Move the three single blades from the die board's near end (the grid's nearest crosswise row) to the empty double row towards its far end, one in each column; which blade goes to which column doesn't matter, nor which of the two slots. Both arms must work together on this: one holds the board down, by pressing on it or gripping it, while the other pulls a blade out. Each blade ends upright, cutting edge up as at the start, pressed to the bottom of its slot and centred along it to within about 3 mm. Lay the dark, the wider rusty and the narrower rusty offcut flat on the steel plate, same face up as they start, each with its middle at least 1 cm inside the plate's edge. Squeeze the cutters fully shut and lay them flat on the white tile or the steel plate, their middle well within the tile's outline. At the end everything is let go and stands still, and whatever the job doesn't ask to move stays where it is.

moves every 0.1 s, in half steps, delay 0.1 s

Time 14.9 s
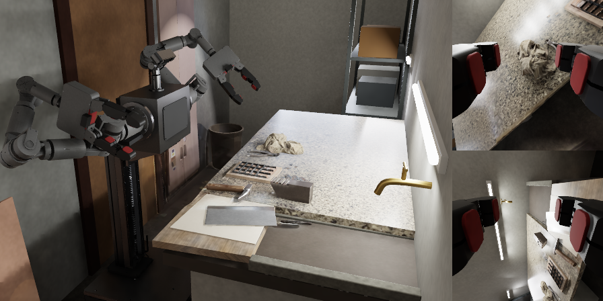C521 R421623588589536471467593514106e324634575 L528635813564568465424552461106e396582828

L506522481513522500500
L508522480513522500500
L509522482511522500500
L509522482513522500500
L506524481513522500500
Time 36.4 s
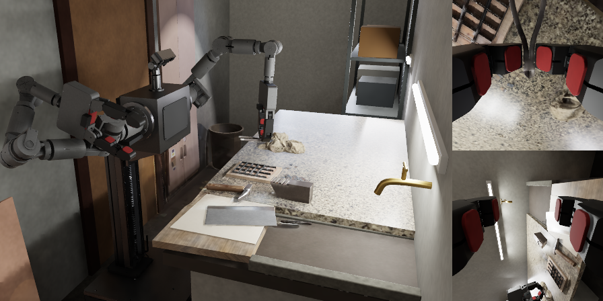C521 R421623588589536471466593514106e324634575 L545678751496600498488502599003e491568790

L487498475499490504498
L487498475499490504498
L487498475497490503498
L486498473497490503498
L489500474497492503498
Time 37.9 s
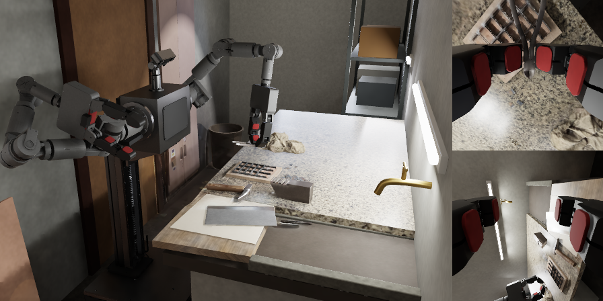C521 R421623588589536471466593514106e324634575 L536679731489599489463507593003e492571784

L488504472499492503498
L489504474498492501498
L487504475496492501498
L489502474497490503498
L487504475497490503498
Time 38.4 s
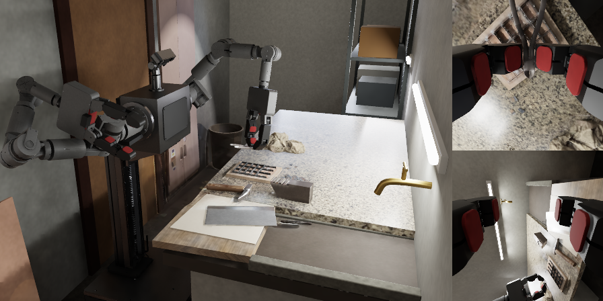C521 R421623588589536471466593514106e324634575 L532680724488598486456508589003e491571782

L487504475497492503498
L489502474497492503498
L488504472497492503498
L486504473496492501498
L487504475496490501498
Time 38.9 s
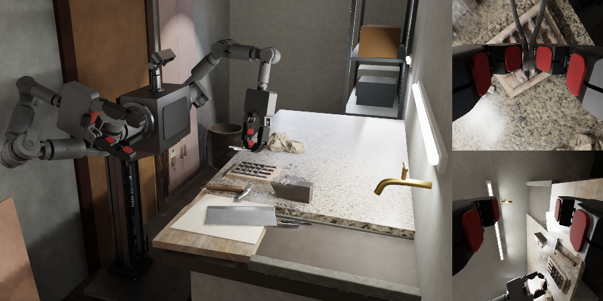C521 R421623588589536471466593514106e324634575 L529681717487597482449509586003e490571781

L489502474499490503498
L489502474499492503498e505500502
L486504473496492501498e503496508
L487504475496492501498
L489502474497492503498
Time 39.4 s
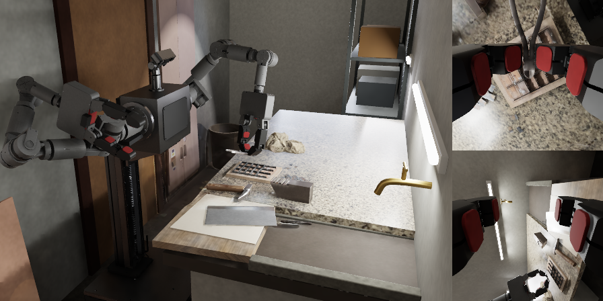C521 R421623588589536471466593514106e324634575 L525682710486597479442510581003e489571780

L489504474497492503498
L489504474497490503498
L489504474497490503498
L486504473496492501498
L486504473498492501498
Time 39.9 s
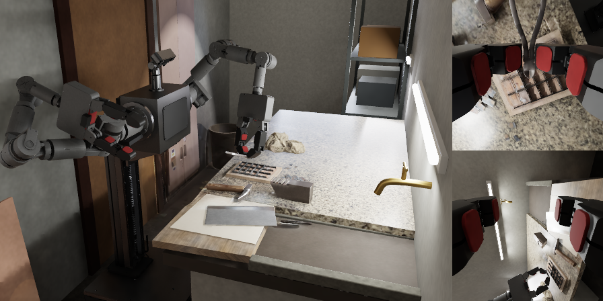C521 R421623588589536471466593514106e324634575 L523683704486596475435511576003e488571779

L486502473499492503498
L493500486e506498506
L493502486496494501498e506496511
L493504479496492501498
L491504475498492501498
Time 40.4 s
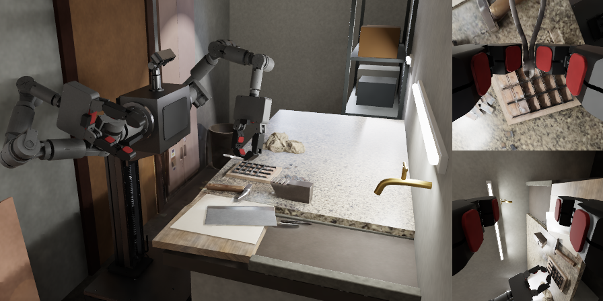C521 R421623588589536471466593514106e324634575 L520684699486595472431511571003e487570779

L486504473497492503498
L486502473497490503498
L487502475497490503498
L487504475497492503498e503498503
L489504474496492501498e505500502
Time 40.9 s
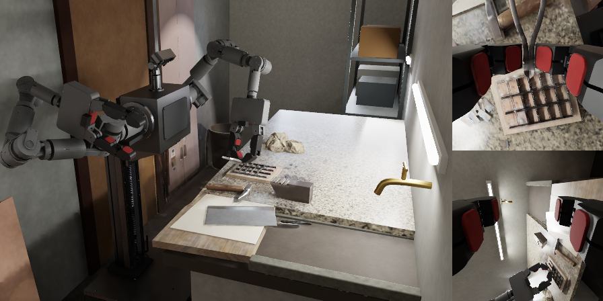C521 R421623588589536471466593514106e324634575 L516685692486594468425511565003e485570778

L486504473498492501498
L489504474499492503498
L489502474497492503498
L487504475497490503498
L489504474497490503498
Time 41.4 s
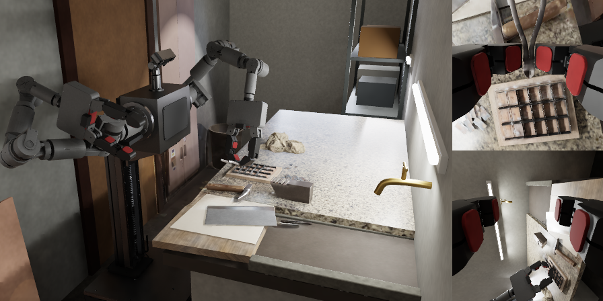C521 R421623588589536471466593514106e324634575 L513686685487593465420511559003e485570777

L488502472496492501498e503500503
L487502475496492501498e506498504
L487504475497492503498
L489504474497492503498
L486504473497492503498
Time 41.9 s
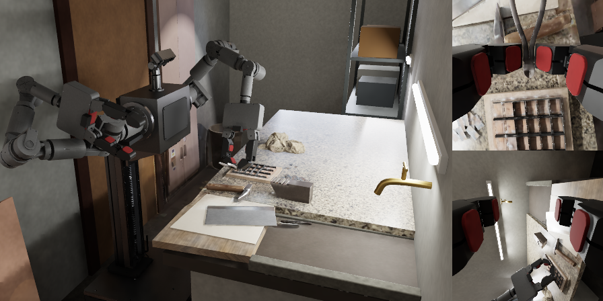C521 R421623588589536471466593514106e324634575 L510687679488591461415511552003e484570776

L486504473497490503498
L487504475498490501498
L489502474498492501498
L488502472497492503498e511502502
L487504475497490503498e515502505
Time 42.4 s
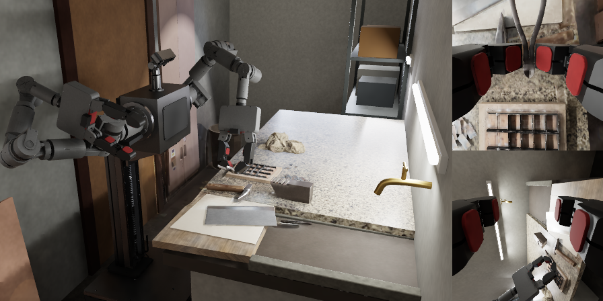C521 R421623588589536471466593514106e324634575 L506688672489590459411510545003e482570774

L489504474497492503498
L489504474496492501498
L489504474496490501498
L487502475497492503498
L486502473497492503498
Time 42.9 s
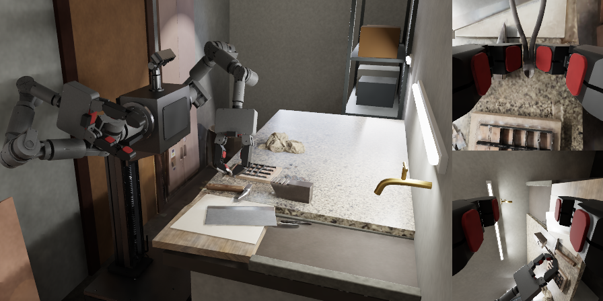C521 R421623588589536471466593514106e324634575 L503689665491589455408509537003e482571774

L488502472497492503498
L489504474499490503498e505504496
L487504475499490503498e508504497
L489504474496492501498
L489504474496492501498
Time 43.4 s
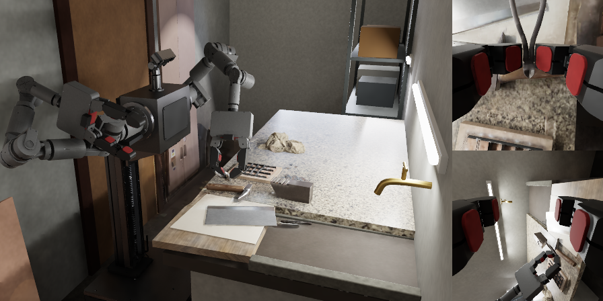C521 R421623588589536471466593514106e324634575 L500690658493587452405508529003e481572771

L486502473496492501498
L486502473497492503498
L489502474497490503498
L489504474497490503498
L489504474496492501498e507506495
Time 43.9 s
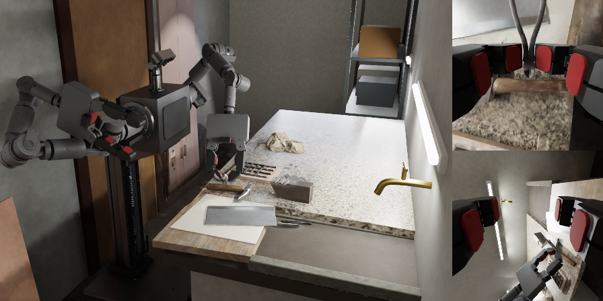C521 R421623588589536471466593514106e324634575 L497691652494586449403506521003e479573769

L487504475496492501498e509508495
L487504475499492503498
L489504474499492503498
L488506472496492501498
L489508474496492501498
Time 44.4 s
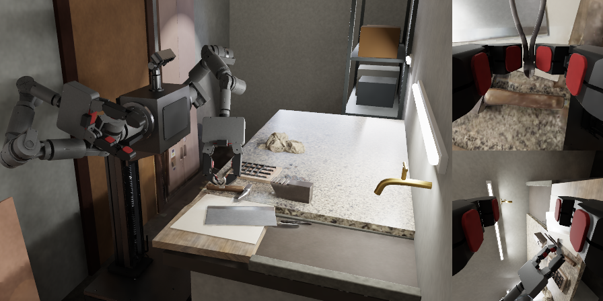C521 R421623588589536471466593514106e324634575 L494692645497585447401505514003e478575766

L491506475497492503498e505510490
L490506478499492503498e510510492
L493506486
L498510488
L496512489498498501498
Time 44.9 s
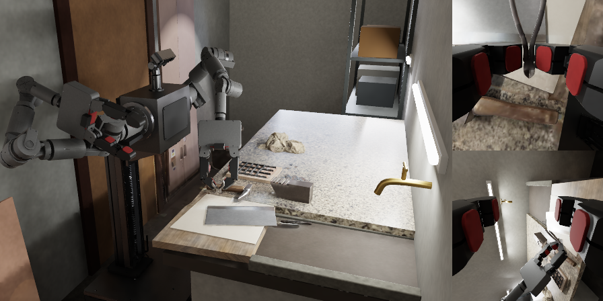C521 R421623588589536471466593514106e324634575 L491694640498584445400503508003e478577764

L496514489
L498512488
L499512490498498501498
L497510491
L499508492
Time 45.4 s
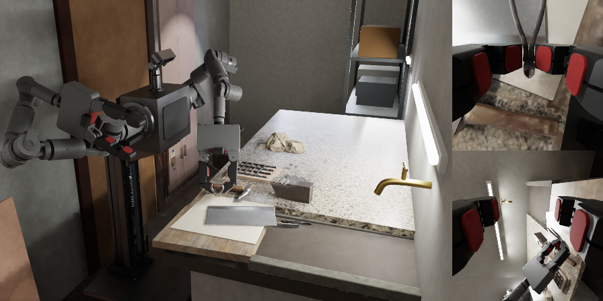C521 R421623588589536471466593514106e324634575 L490697637499583444400503507003e482580763

L499506496
L499506496
L501506496
L501508496
L501508497
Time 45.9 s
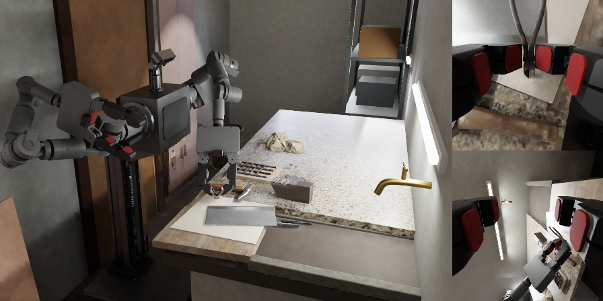C521 R421623588589536471466593514106e324634575 L490699636499583444400503506003e485582762

L499506498500498500498
L501506497
L501504496
L501504497
L499504498
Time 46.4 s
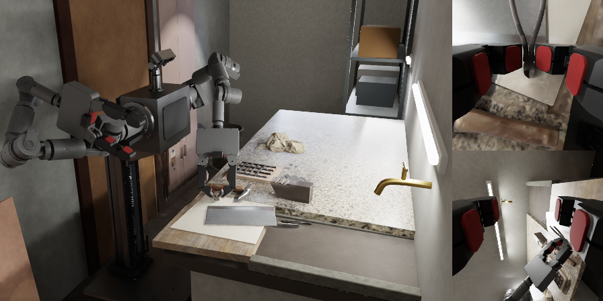C521 R421623588589536471466593514106e324634575 L490700635499583444400503506003e487583761

L499506498
L499506498
L501504497
L501504497
L499506498
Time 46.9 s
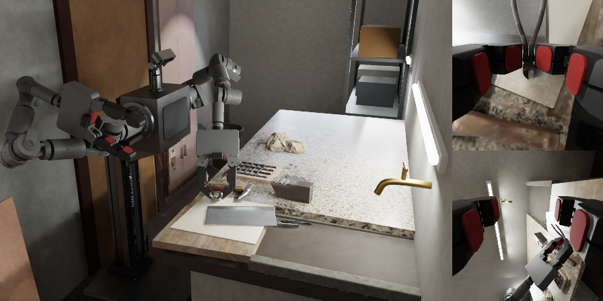C521 R421623588589536471466593514106e324634575 L490701634499583444400503506003e488585761

L499506498
L499506498
hold
hold
hold
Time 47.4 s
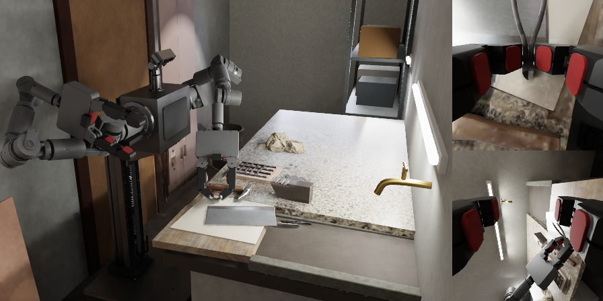C521 R421623588589536471466593514106e324634575 L489702634499583444400503506003e490586761

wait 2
L502498499500500500514
L500496500500500500505
L501496502500500500510
L500494500500500500510
L500494500500500500518
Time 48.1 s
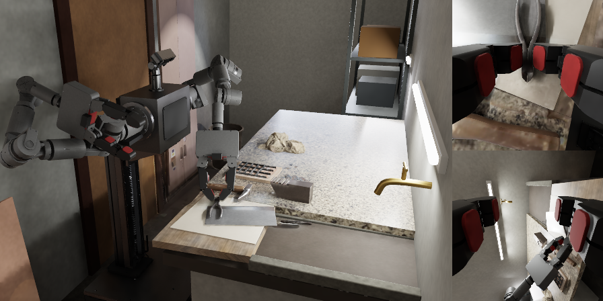C521 R421623588589536471466593514106e324634575 L489702634499583444400503506016e490586761

L500494500
L502490499500500500511
L502488499500500500525
L502478499500500500521
L500472500500500500526e478482504
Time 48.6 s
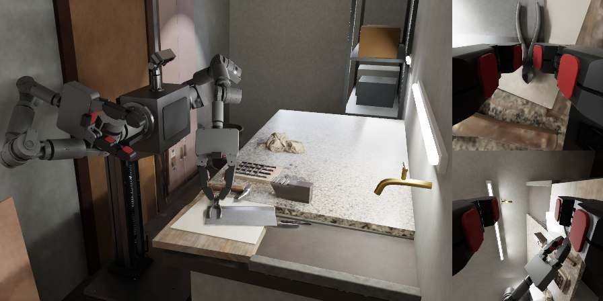C521 R421623588589536471466593514106e324634575 L489700634499583444400503506038e489585761

L500458500500500500540e470476504
L502442499500500500540
L499432498500500500528
L500430500500500500516
L518424526500500500505
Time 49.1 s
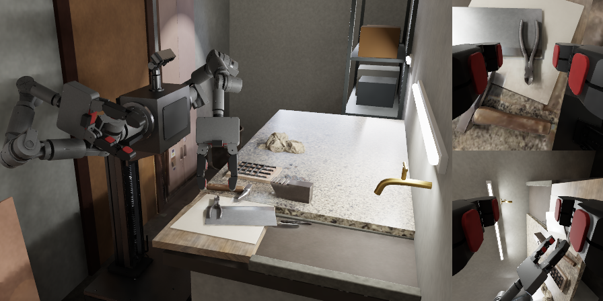C521 R421623588589536471466593514106e324634575 L490684634499583444400503505106e484579764

L536418553
L530448536e492466537
L512484509e484486510
L496498499
hold
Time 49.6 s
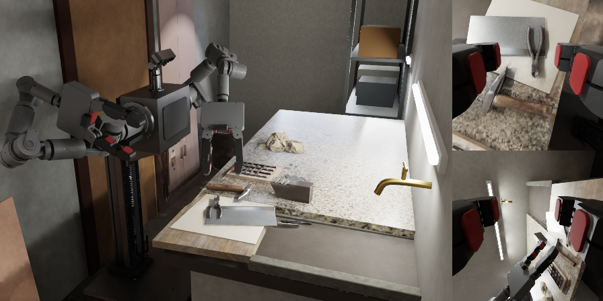C521 R421623588589536471466593514106e324634575 L495674640499583444400502505106e483573770

hold
hold
R510502505506496500500 L507494508502500499460
R522504509515490499500 L512490517504502499460
R526506512519488500500 L516488520503502497460
R520504510515490499500 L514490516501502497460
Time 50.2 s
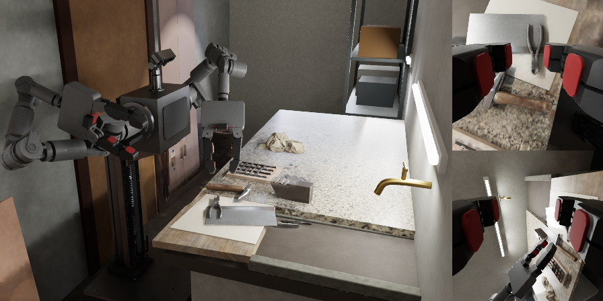C521 R424624589590538477466592518106e327635572 L495673642499584446400503506049e483573770

R520504510513490500500 L514490516502502499476
R525504510515488499500e519520483 L516488520504502499482
R525504510517488500500 L516488520504502499500e492494503
R520502510515492499500 L512490517
R520504510515492499500 L512490517504500499500
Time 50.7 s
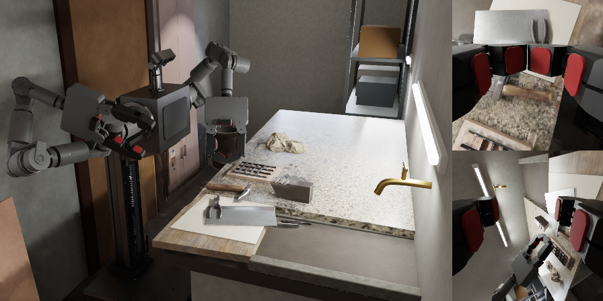C521 R430625592591540492464589527106e332640567 L499670647499585448400504508002e483572772

R523504511516488498500 L515488518506502498500
R525504510516488498500 L514490521
R520504510513490500500 L510492518502502499500
R520504510513490500500 L513492519503502497500
R525506510517490500500 L516490520
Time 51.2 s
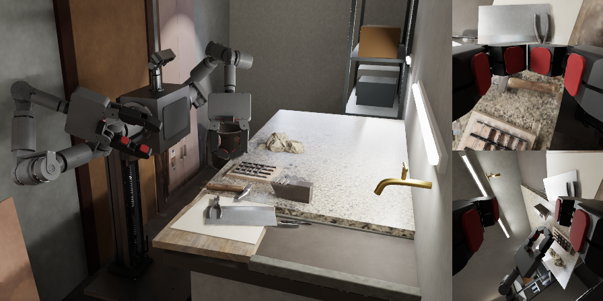C521 R435626595592539505461585535106e340645562 L502668652499587451401505510002e483571773

R527506512519488500500 L517488519504502499500
R520504510513490500500 L514490516
R520504510513490500500 L513494519504502499500
R523504511516490498500 L516494520
R525506510519488500500 L518494521504502499500
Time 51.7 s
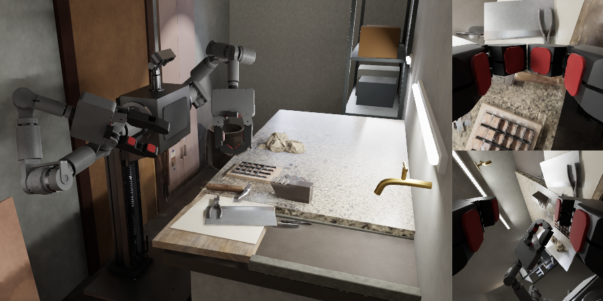C521 R441627597591537520458580543106e349650557 L506665657500588453401506511002e484571774

R520504508513490500500 L515496518
R520504510513492500500 L513496519504500499500
R524506513515490501500 L516498522503502497500
R526508512517488500500 L518498521503502497500
R524508513517490500500 L518498521
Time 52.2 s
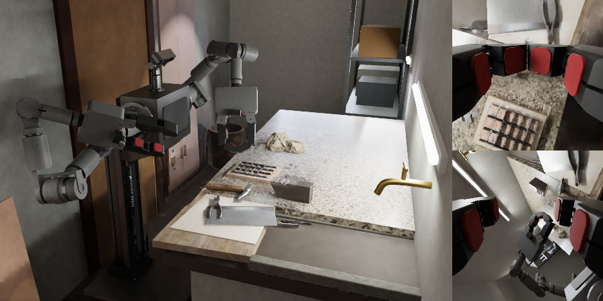C521 R447628600588534533453573549106e359657555 L510664662501590456401507513002e485571775

R524508513516490503500e532530501 L519498523504502499500
R524508513514490504500e525526504 L519500523
R522510514513492502500 L517504524504502499500
R522510515515492501500 L518502521
R519506512513492502500 L512502517504502499500
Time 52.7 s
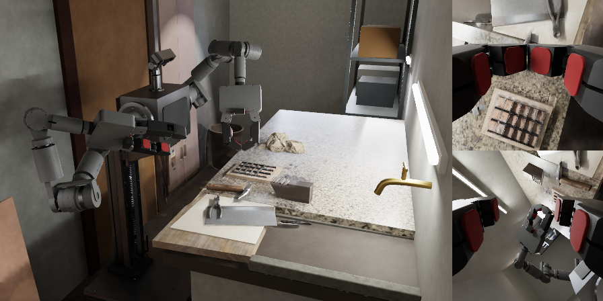C521 R453630604584530545448565555106e369665554 L515664667501591458401508515002e487570777

R517510511510494505500 L515504518
R518512515510494505500 L518504521e515500514
R521512516512492504500 L514508523504502499500
R521514516512494504500 L521508522
R521514516512494504500 L518506521504502499500
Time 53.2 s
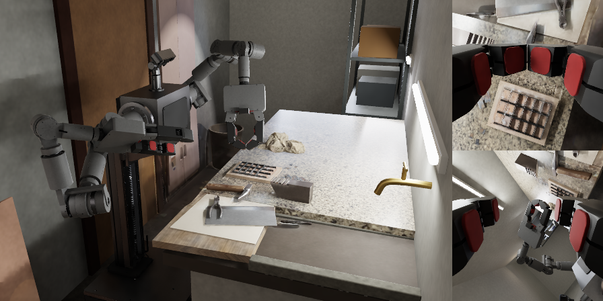C521 R458633607580527553442557558106e375670556 L520665673502592460402509516002e489570780

R519514517513494506500 L516508522
R519514517511494507500 L518508521502500499500
R517516517509494507500 L518506521503500497500
R517516517509496507500 L518506521
R517516517511496507500 L519508523502502499500
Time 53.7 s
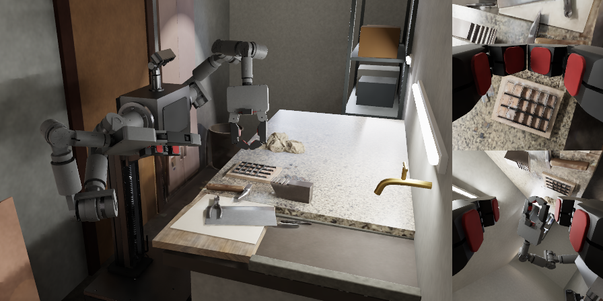C521 R463637612576526560436548560106e380675558 L524668678503593463402510517002e491570781

R516514516511496507500 L518508521502502499500
R517516517509494507500 L516508522504502499500
R517516517509496507500 L516506522
R516516516509496507500 L518506521504502499500
R516516516509496507500 L519508523
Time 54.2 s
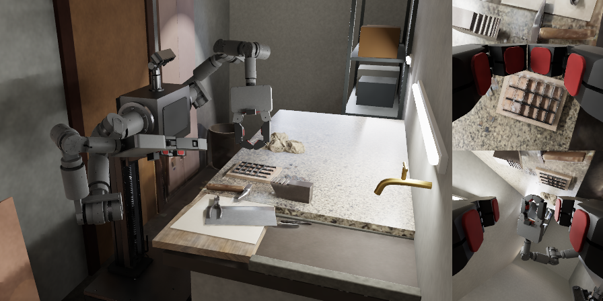C521 R467641616571526565431538561106e384679560 L528669684503594465402510519002e493570784

R515518518507496508500 L516508522
R517516517509496507500 L516506522502500499500
R514512514508496506500 L517506517
R514514514506496506500 L515506518504502499500
R514516516507496508500 L517506519
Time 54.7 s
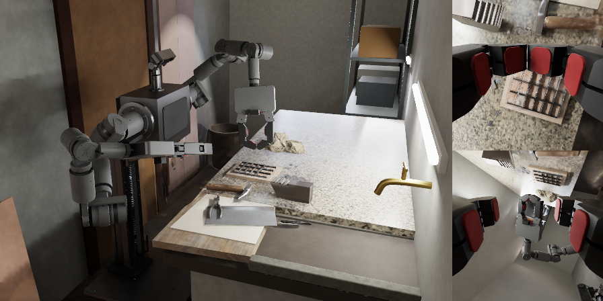C521 R471645620567525570426529560106e387682563 L533671690504594467403511520002e495570786

R515516518509496507500 L518508521504502499500
R517516517509496507500 L516508522
R516516516509496507500 L516508522501502497500
R517516517509496507500 L519508523501502497500
R512514515506496506500 L516504516
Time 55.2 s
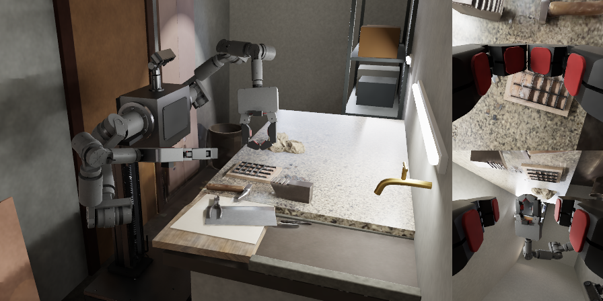C521 R475649624563524574422520560106e390684565 L537673695504595469403511522002e497571788

R511512513506496506500e498506505 L514504516504500499500
R514514516509496507500e496508508 L516508520
R516516520509496507500 L516508522504502499500
R514516521507496508500 L516508522
R515516518507498508500 L518508521
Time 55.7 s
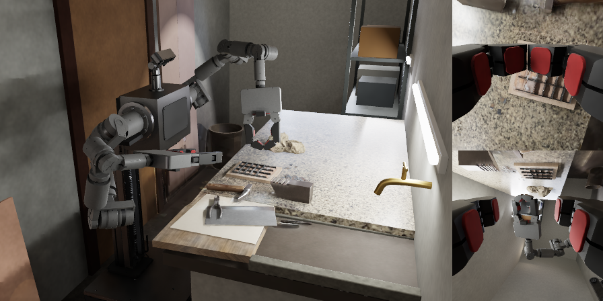C521 R479653629558523578419509558106e391687568 L542675700505596472404512523002e498571789

R515516518509498507500 L519508523502500499500
R513514519510496509500 L516508522504502499500e499500498
R512514521510496509500 L518508521
R512512521509498507500 L516506520504502499500
R512514523508498510500 L516506520
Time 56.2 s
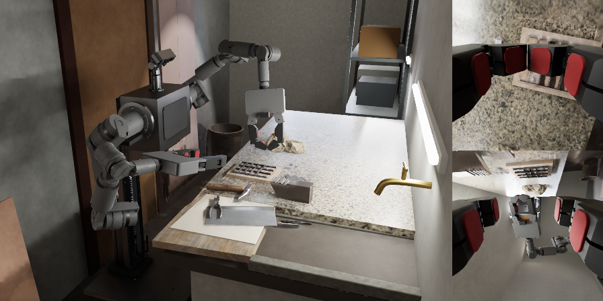C521 R483657634554520581417498556106e393690571 L546677706506596474404513525002e499572791

R512514523508496510500 L518508521
R512514523509496507500 L518508521502500499500
R511512524510498509500 L519508523504502499500
R509512525508498510500 L518506521
R509510525508498510500 L516506522503502497500
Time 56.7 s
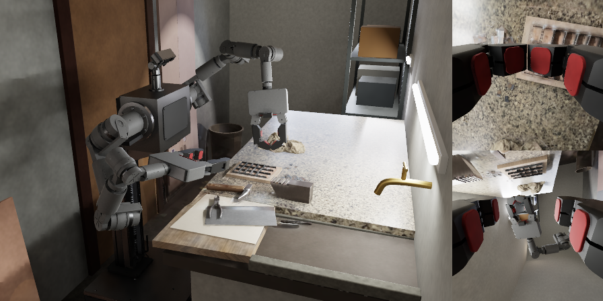C521 R485660640551519584416488553106e395692574 L550679711506597476404513526002e501572792

R509510525510498509500 L516508522
R509512525510498509500 L518508521
R509512525508498510500 L518508521502500499500
R505506515504498505500 L511504513e497502492
R505504515504498505500 L511504513502502499500e497500492
